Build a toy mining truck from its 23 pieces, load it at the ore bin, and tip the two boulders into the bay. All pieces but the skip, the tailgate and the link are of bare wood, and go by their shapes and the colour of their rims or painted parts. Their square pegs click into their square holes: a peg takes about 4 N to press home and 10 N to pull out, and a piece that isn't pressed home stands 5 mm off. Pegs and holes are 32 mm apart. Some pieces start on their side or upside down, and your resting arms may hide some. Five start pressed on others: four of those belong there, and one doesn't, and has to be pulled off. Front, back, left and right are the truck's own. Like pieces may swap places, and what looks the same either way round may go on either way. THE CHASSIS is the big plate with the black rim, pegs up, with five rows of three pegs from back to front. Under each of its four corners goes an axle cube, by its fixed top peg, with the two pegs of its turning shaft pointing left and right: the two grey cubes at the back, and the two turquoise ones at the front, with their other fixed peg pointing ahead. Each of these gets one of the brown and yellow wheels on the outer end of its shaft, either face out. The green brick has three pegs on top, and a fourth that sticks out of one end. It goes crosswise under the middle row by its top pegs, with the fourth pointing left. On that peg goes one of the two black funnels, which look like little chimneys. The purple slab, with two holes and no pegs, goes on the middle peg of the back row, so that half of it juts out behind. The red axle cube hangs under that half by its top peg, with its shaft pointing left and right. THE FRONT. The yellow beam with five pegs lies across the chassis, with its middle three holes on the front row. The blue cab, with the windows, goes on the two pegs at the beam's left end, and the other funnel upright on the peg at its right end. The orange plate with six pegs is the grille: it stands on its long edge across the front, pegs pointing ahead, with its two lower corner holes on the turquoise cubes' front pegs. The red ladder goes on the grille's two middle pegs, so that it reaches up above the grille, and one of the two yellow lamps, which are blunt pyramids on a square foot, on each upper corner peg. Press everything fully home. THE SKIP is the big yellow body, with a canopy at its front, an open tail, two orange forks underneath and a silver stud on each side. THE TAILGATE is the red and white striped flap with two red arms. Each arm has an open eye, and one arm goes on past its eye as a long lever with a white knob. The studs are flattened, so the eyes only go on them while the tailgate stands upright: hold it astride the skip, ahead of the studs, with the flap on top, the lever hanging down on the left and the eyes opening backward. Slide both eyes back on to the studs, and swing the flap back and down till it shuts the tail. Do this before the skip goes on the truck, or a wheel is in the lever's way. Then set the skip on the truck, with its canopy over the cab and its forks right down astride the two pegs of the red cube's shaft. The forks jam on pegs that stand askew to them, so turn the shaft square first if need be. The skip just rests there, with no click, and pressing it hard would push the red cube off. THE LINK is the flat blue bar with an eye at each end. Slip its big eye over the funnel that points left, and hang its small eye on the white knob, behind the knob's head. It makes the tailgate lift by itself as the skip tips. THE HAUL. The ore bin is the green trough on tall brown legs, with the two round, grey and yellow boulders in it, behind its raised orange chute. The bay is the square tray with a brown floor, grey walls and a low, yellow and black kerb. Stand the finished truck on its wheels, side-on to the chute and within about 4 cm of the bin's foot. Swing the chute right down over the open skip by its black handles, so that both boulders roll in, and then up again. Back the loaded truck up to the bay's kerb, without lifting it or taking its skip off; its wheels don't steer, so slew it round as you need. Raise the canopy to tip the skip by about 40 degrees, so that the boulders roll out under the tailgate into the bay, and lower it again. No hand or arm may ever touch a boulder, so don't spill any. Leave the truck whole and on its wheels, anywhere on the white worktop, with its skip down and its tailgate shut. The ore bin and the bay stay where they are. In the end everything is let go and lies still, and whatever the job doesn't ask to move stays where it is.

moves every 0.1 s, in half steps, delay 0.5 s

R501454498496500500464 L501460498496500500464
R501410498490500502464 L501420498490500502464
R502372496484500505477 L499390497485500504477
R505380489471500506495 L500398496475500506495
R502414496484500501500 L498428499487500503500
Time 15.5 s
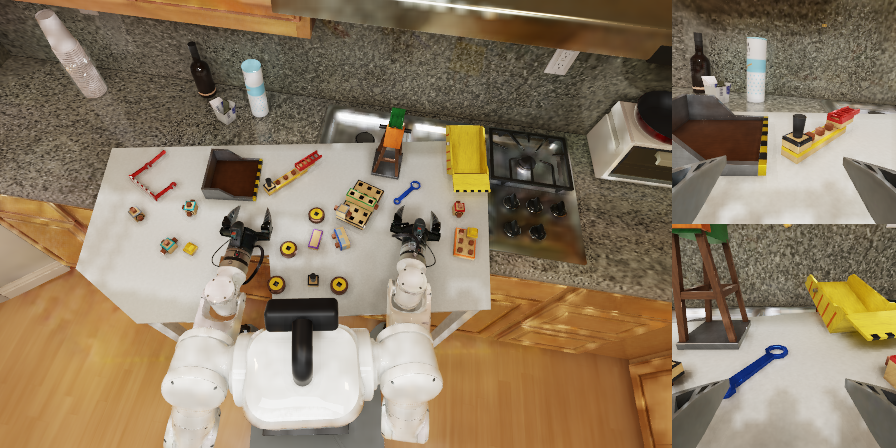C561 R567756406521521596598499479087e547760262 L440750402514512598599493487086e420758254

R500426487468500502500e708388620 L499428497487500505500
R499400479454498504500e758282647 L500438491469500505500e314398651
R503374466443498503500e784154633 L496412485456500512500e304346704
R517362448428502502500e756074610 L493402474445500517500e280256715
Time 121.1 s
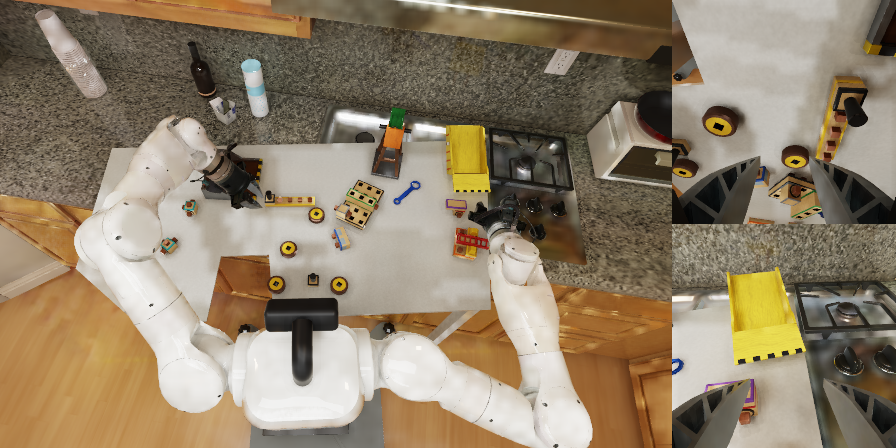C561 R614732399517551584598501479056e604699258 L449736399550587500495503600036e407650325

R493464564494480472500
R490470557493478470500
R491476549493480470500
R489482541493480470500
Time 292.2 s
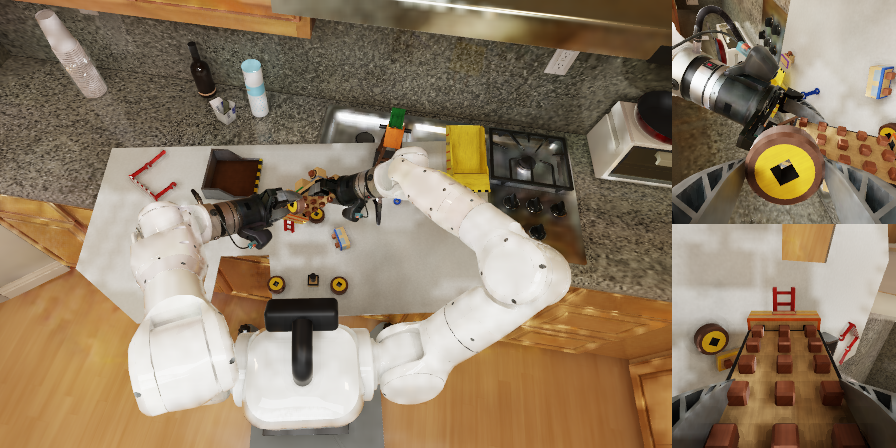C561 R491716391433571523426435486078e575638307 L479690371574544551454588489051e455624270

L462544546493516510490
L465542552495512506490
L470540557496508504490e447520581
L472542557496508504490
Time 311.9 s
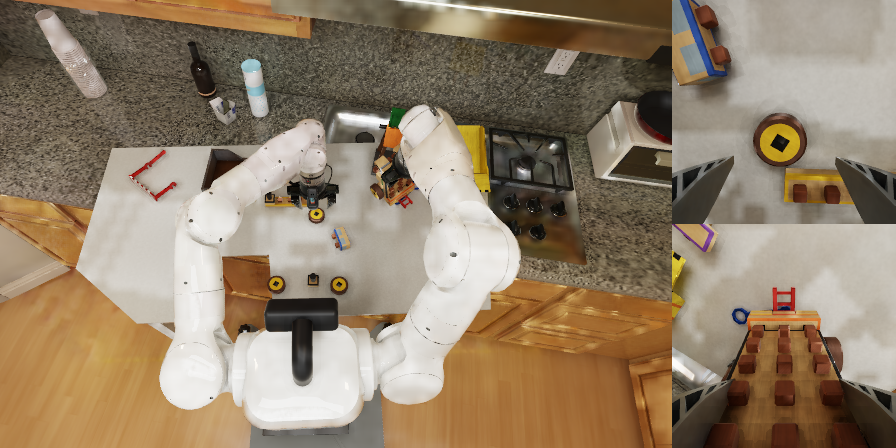C561 R547716412502594534420522444078e551628309 L486752405500600500400500495075e438665343

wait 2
L504522502
L508538502
L507538499
L505530498
L502526501
L501524498
L501520498
L501516498
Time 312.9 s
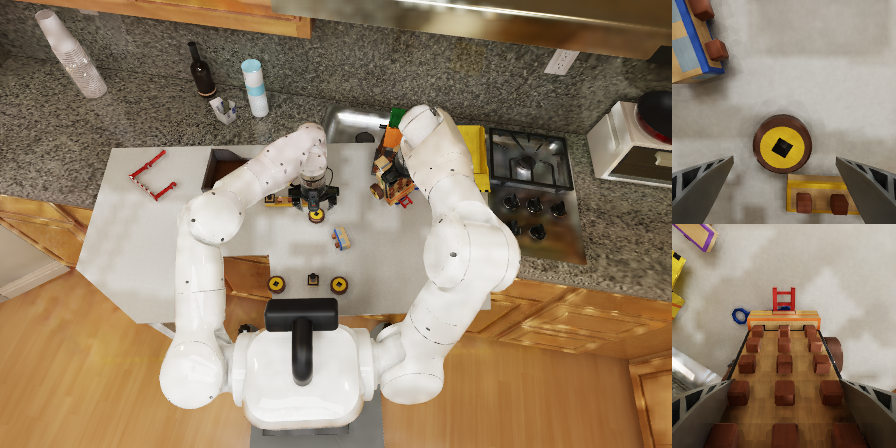C561 R547716412502594534420522444078e551628309 L487756405500600500400500495076e438667344

L501516498
L502514496
L502512496
L501512498
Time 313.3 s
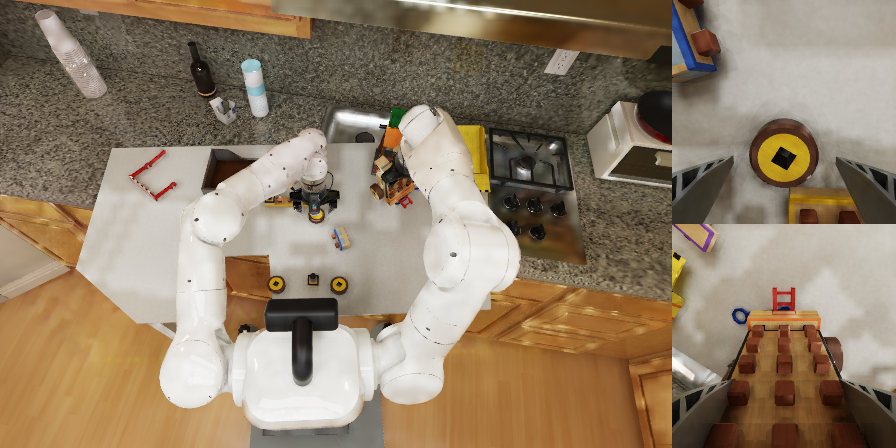C561 R547716412502594534420522444078e551628309 L487761405500600501400500494076e438670345

L501508498
L501504498
L503500499500500500460
L503500499500500500460
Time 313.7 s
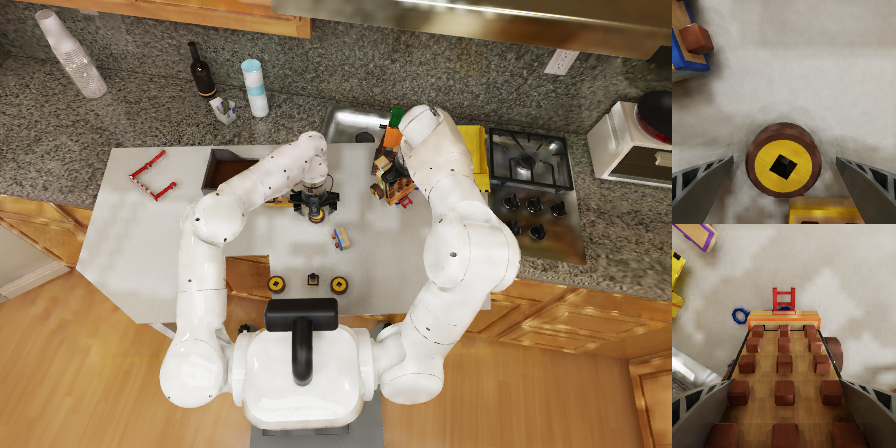C561 R547716412502594534420522444078e551628309 L487763405500600500400500494076e438671345

L503500499499500502460
L501500498499500502460
L500500500500500500460
L499500502500500500460
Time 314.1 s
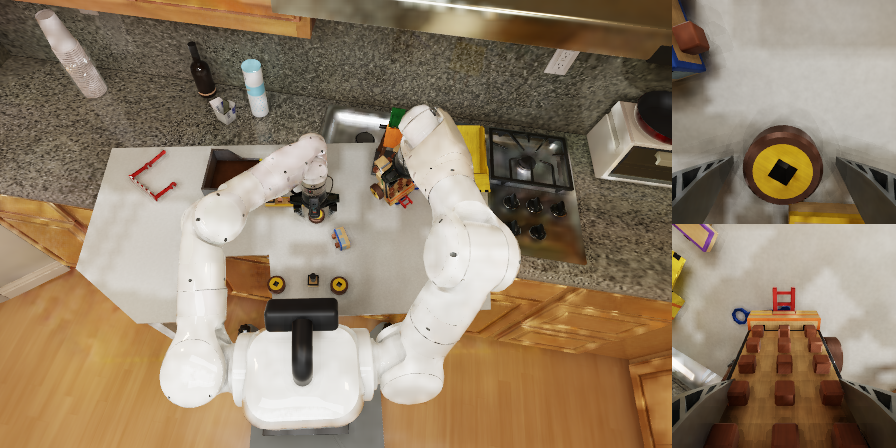C561 R547716412502594534420522444078e551628309 L487764405500600500400500494069e438671346

hold
hold
hold
hold
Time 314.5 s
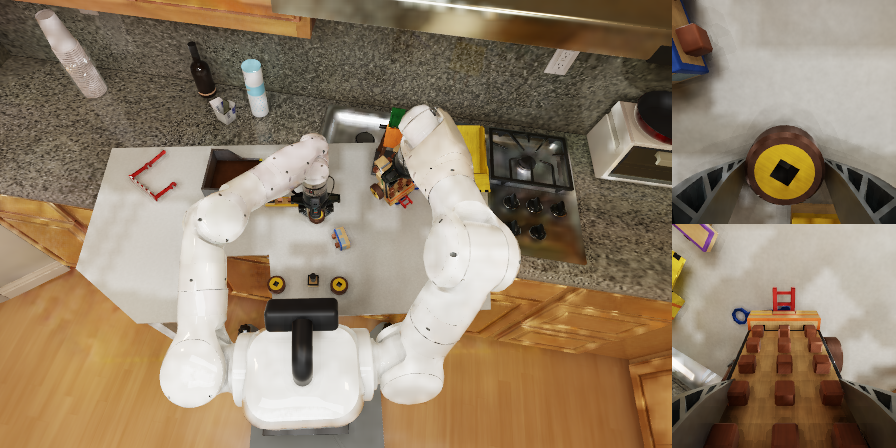C561 R547716412502594534420522444078e551628309 L488764405500600500400500494051e439671346

L498472499500498496490
L498440499501496494490
L498424504504496493490
Re479496501 L497424501504490482490
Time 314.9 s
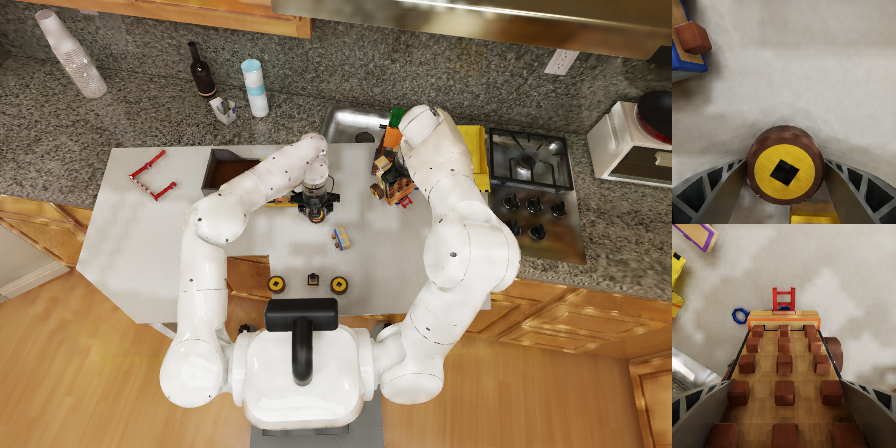C561 R547716412502594534420522444078e551628309 L487764405500600500400500494051e439671345

Re475496501 L492426498504482473490
L492450498503486481490
R479500492499506511490 L498450495501490480490
R456500485498510521490 L496438494502486474490
R460500487499508520490 L490442502503486479490
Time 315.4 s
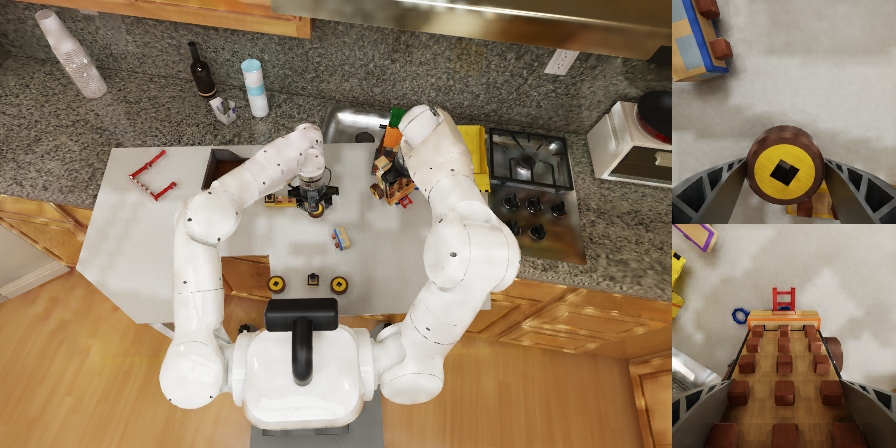C561 R547716412502594534420522444078e550628309 L487754405505600501401505491051e435666344

R461500485498508521490 L498444495501488480490
R449500482497512525490e484492488 L496436494499484475490
R452500483497508521490e476492490 L492440503502486479490
R457500483497508519490 L494442499500488478490
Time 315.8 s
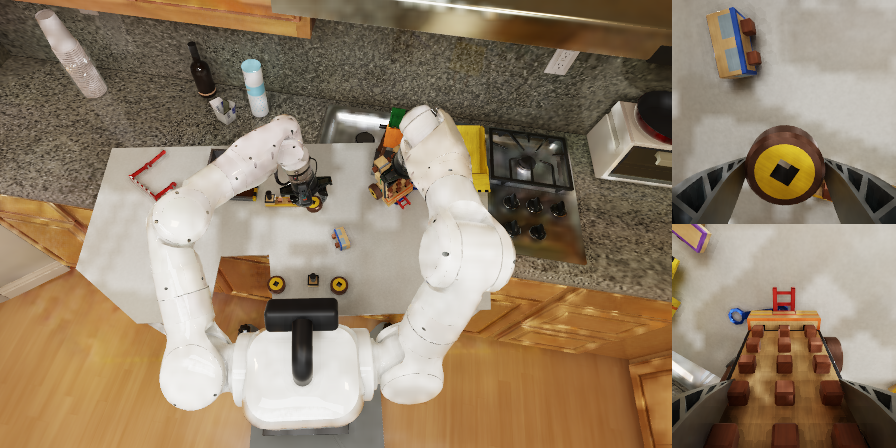C561 R545716411498594534418518446078e549628309 L485743404521598503404521480051e423661340

R452500481497512525490 L496432496497486474490
R455500482497510521490 L490440502499488479490
R454500484495510520490 L494440499499488479490
R444500482495510524490 L491432496497486474490
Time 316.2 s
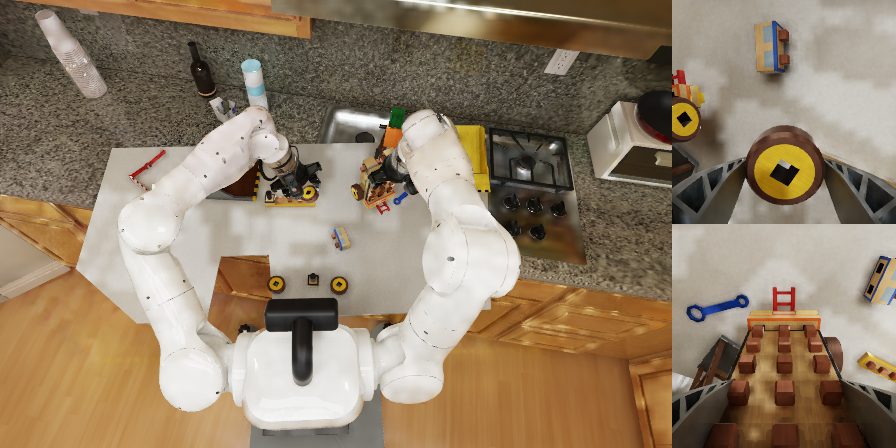C561 R535716408485593533413503451078e549627306 L483731404535593507411535470051e412659334

R452500483497508521490 L491440500498488477490
R454500484495508520490e478494494 L492442498498488477490
R444498483494510526490e476496495 L493434496495486473490
R455498487494508522490 L491442500497490479490
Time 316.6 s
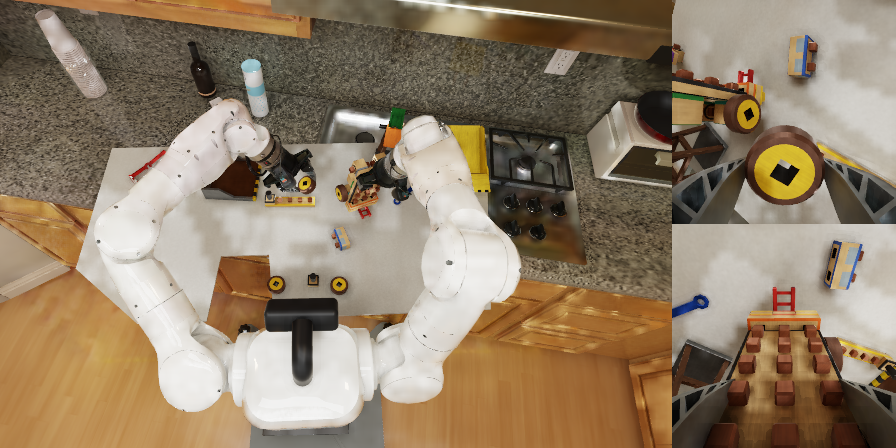C561 R526716404474591531410489458078e549626304 L482720404549587509421548462051e405658330

R456500485494510522490 L494444499495490478490
R444498483491512527490 L492436498493488470490
R460500487493508519490 L491454500495490479490
R465500489494508517490 L497482501499496493490
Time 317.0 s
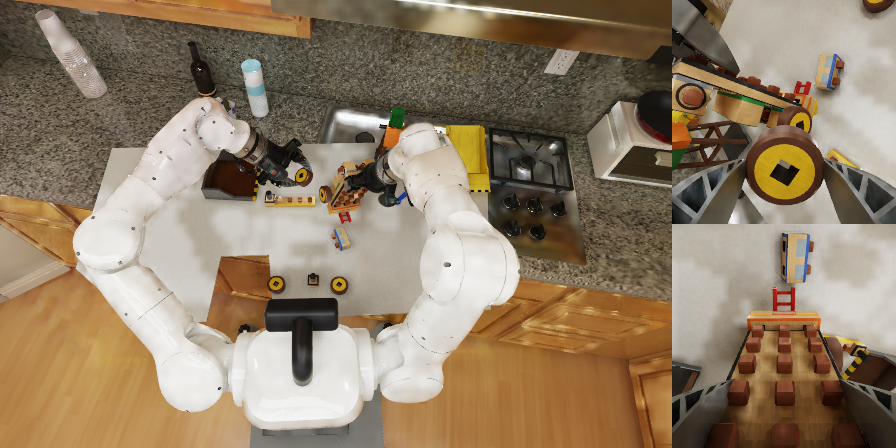C561 R516716400462588529411473464078e548625303 L480708403562577512434560454051e398659325

R461498489493508519490 L500494500
R461498489493508519490 L500496500
R473500496496506513490 L500496500
R478502496495504511490 L500496500
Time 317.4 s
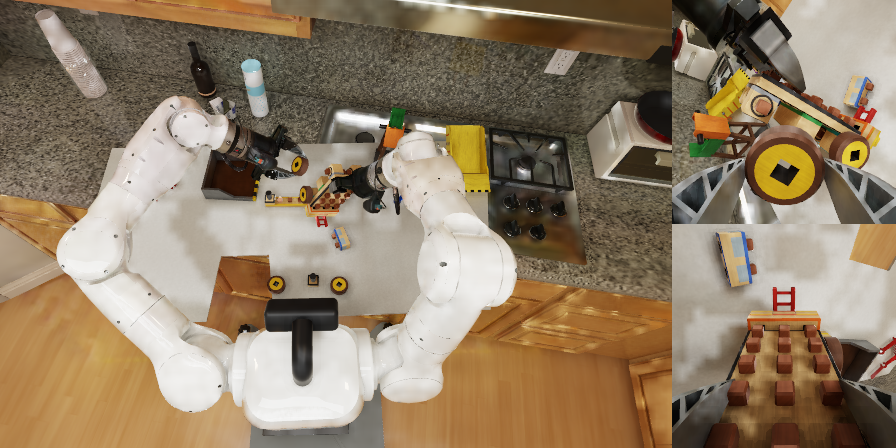C561 R506716397451583527414458471078e546625302 L479698403573567513448567447051e393661322

R479500498495504511490 L500496500
R479498497496506512490
R483500498497506510490
R485498499497504510490
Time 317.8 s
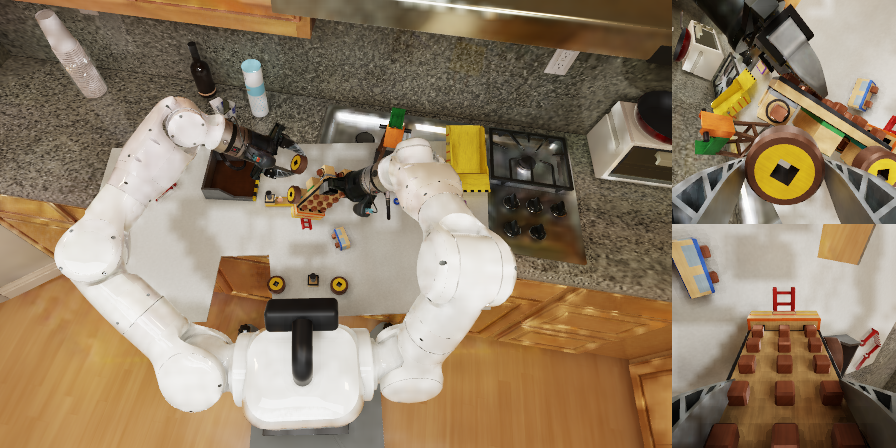C561 R499716394442578525418446478078e546625303 L478696403575565514451568445051e392661321

R486496502497504510490
R484498501496504509490
R488500501496504507490
R493500505
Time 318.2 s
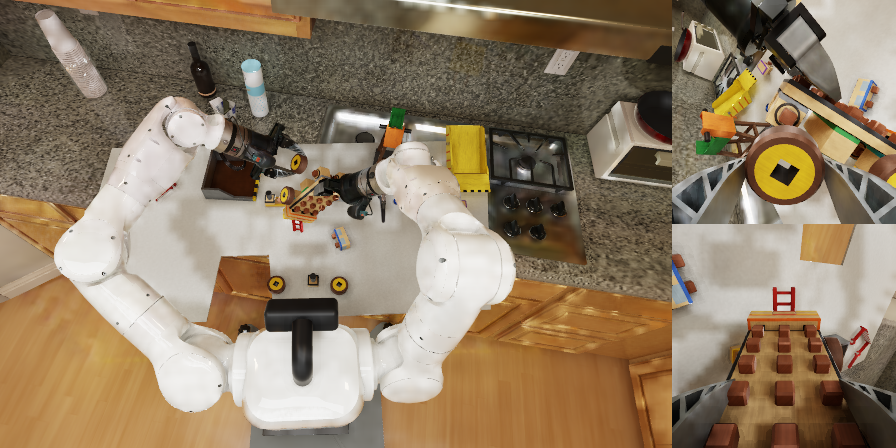C561 R495716392438575524421441482078e546625303 L478696403575565514451568446051e392661321

R497500505
R499498506
R498498508
R498498508
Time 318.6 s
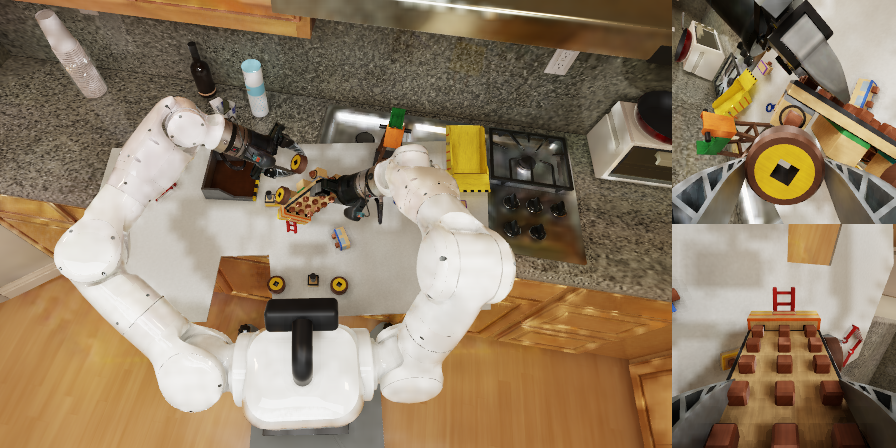C561 R493716391435573522424437485078e546625304 L478696403575565514451568446051e392661321

R502500505
hold
hold
hold
hold
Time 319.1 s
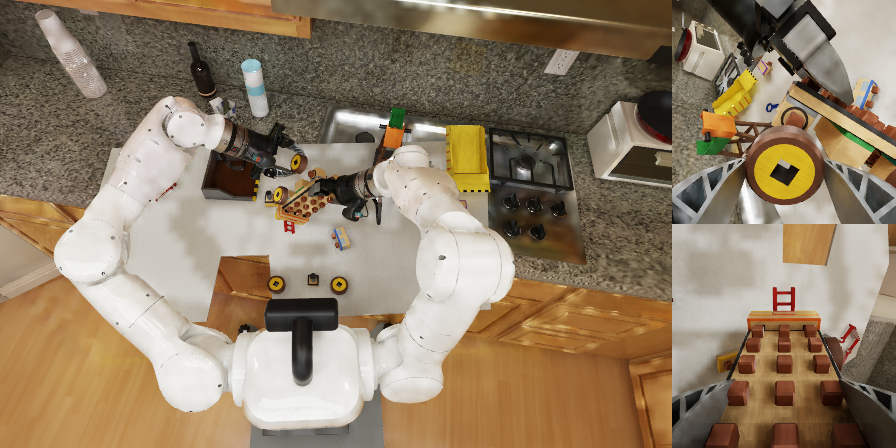C561 R491716391434572522425435485078e546625304 L478696403575565514451568446051e392661321

hold
L506502492
L511504487
L512506484
L511506487
L510506489
L510506489
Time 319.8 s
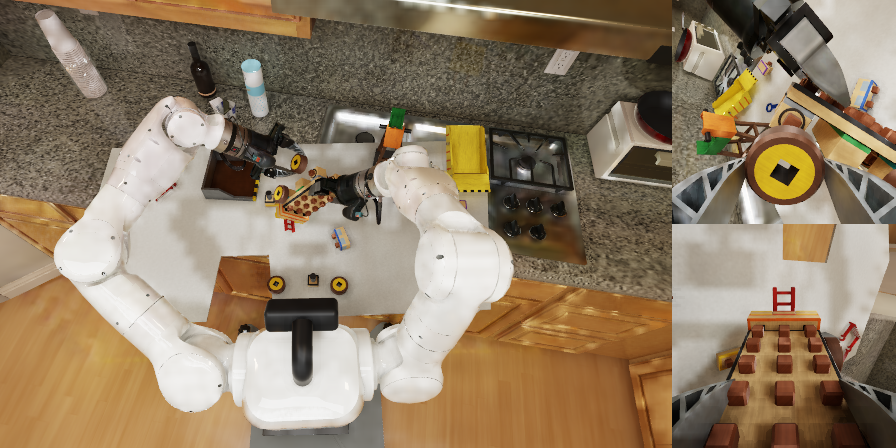C561 R492716392434571523425435486078e546625304 L478696403575565515451569446051e392661321

L508506488
L506504492
L502504496
hold
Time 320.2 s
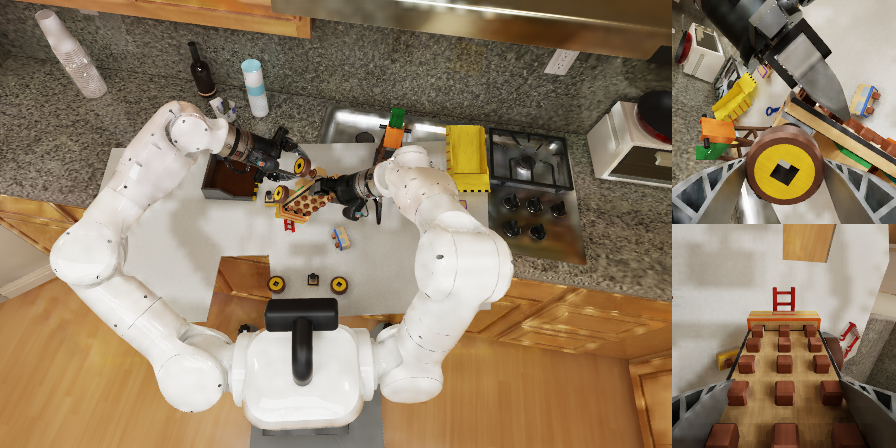C561 R492716392434571523425435486078e546625304 L481696400575564515451569446051e391661319

hold
hold
hold
hold
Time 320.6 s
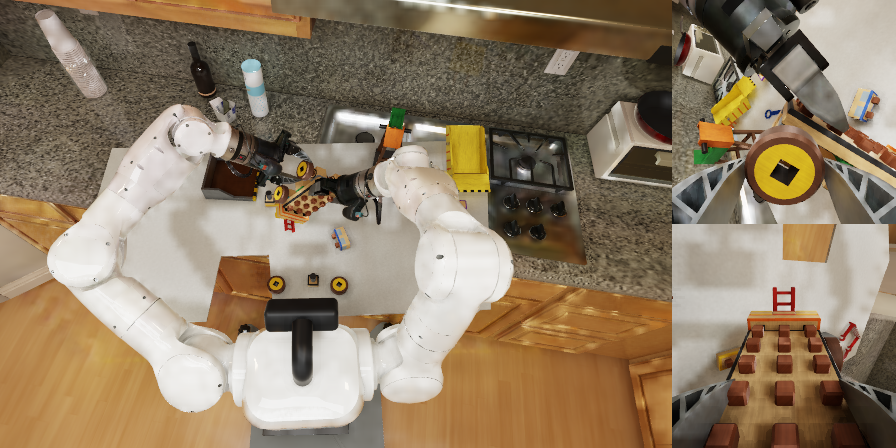C561 R492716392434571523425435486078e546625304 L482697399575564514451569446051e390661319

hold
hold
L501502503500502500490
hold
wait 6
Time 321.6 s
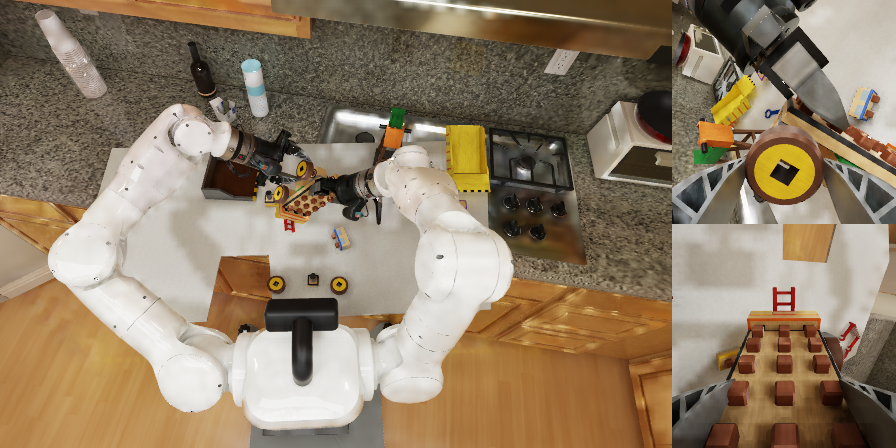C561 R492716392434571523425435486078e546625304 L482697399575564514451569446051e390661319

hold
L501500498
L503502499
L503502499
L503502499
L503502499
L503504499
L503504499
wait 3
L502502501
